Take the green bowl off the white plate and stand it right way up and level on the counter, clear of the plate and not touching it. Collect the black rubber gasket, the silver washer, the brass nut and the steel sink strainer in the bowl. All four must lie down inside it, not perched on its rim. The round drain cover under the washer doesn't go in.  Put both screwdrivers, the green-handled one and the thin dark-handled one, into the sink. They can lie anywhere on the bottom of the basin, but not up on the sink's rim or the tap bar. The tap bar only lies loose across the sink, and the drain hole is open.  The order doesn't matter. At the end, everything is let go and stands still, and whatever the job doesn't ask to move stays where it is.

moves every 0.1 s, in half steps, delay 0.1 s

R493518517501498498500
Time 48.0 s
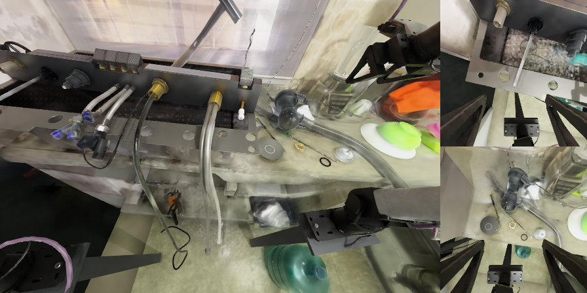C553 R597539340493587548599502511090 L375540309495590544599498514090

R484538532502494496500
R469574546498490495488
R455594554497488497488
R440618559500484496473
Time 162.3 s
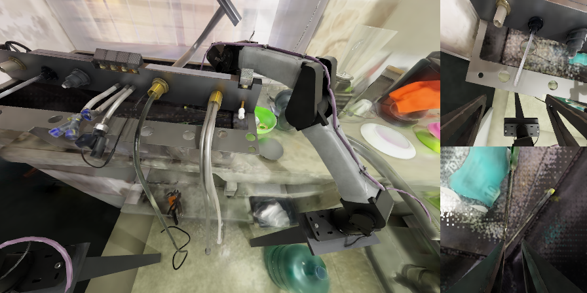C553 R495596381469593518455469584025 L375540309495590544599498514090

R499494502
R499494502
R499494502
R499494502
R499494502
R499494502
R497460507509502504500
R494424513516506509500
R494414515518508508500
R495418517520510509500
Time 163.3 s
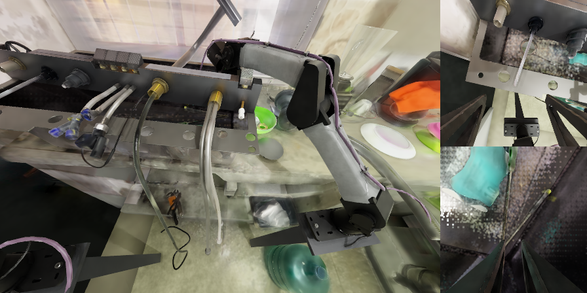C553 R495590381466592522456464583025 L375540309495590544599498514090

R490434518519510506500
R488446517517512507500
R486448518517514507500
R483438519519514511500
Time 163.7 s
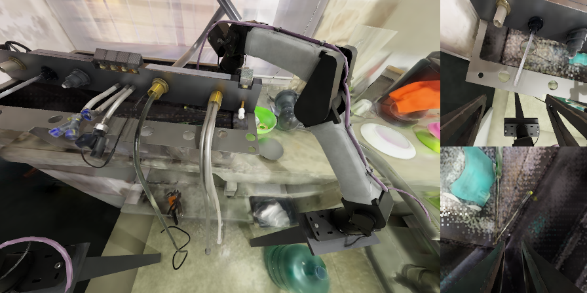C553 R494582382465589528460459582025 L375540309495590544599498514090

R482420521521518516500
R482406521523522518500
R488398523524530519500
R492400525524536521500
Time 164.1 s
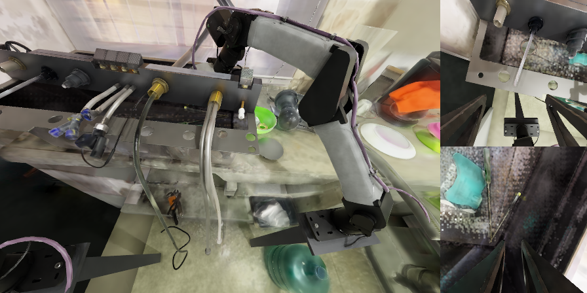C553 R492572383462585536468451581025 L375540309495590544599498514090

R499400522524538521500
R505396518524538521500
R525412502515532511500
R540436489508528501500
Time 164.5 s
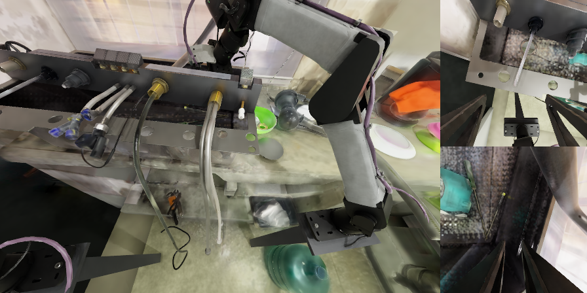C553 R493556383462577550485441580025 L375540309495590544599498514090

R565448487502526496500
R585450491500526496500
R590446489499524497505
R591440487501522498505
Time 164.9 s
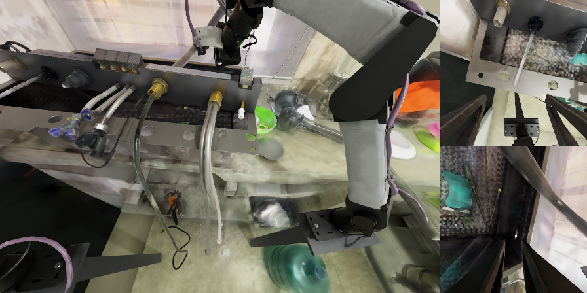C553 R501546379466578553491442581027 L375540309495590544599498514090

R589444486500524500510
R581452483497522501508
R578458477497524503512
R578460475496524505508
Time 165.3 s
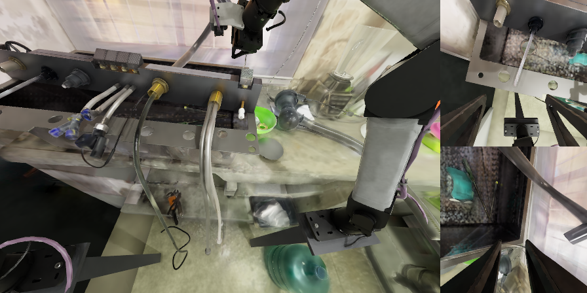C553 R513535374469577555499441581041 L375540309495590544599498514090

R573466477498524506509
R566466483499522508505
R550478491499520506500
R536488498498516506500
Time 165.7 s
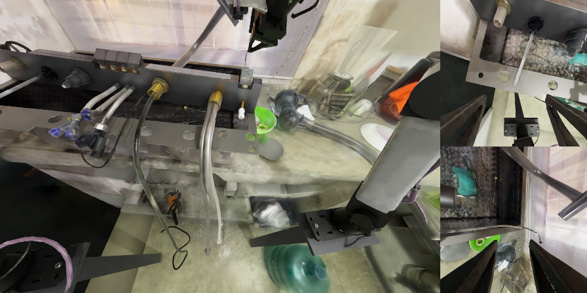C553 R523527369470576557508442581049 L375540309495590544599498514090

R521504507497512501500
R514512513498510499500
R511512516498508499500
R509510515500508500500
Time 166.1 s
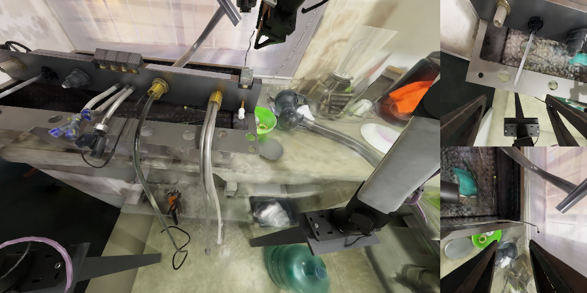C553 R525526368471577557510443582049 L375540309495590544599498514090

R508508517500508500500
R506508516502508501500
R506506516502506501500
R503504514
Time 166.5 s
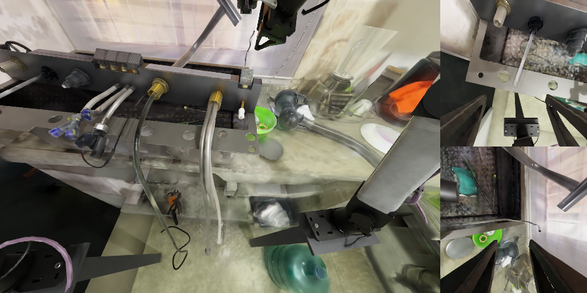C553 R526528368472578556512445582049 L375540309495590544599498514090

R500496511
R497494507
R498496506
R498498504
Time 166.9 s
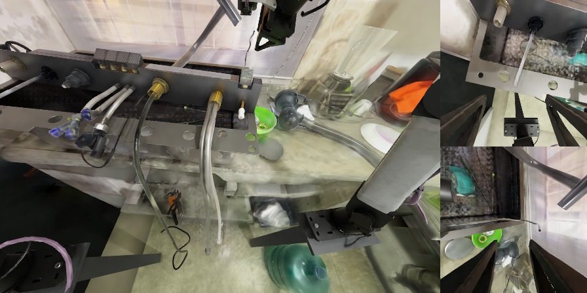C553 R526528369472577557513444582049 L375540309495590544599498514090

hold
hold
hold
hold
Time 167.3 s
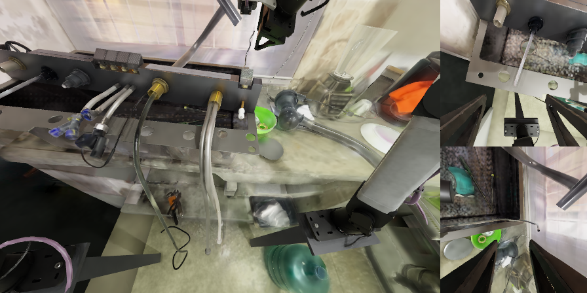C553 R526527369472577558513443581049 L375540309495590544599498514090

hold
hold
hold
hold
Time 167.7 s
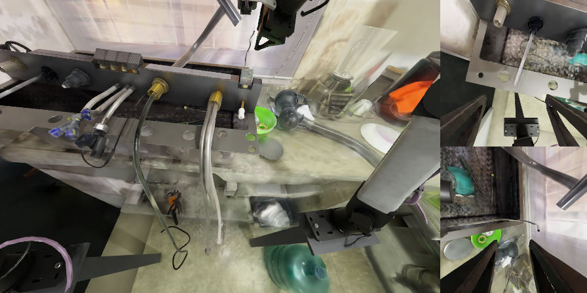C553 R526527369472577558513443581049 L375540309495590544599498514090

hold
hold
hold
hold
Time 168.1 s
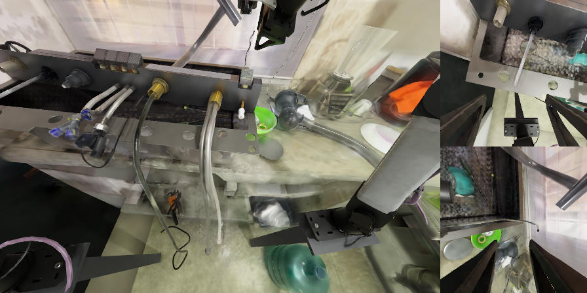C553 R526527369472576558513443581049 L375540309495590544599498514090

hold
hold
hold
hold
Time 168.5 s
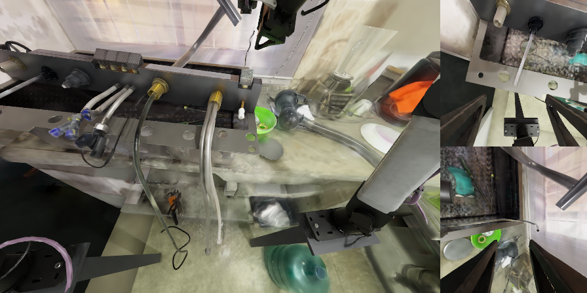C553 R526527369472576558513443581049 L375540309495590544599498514090

done
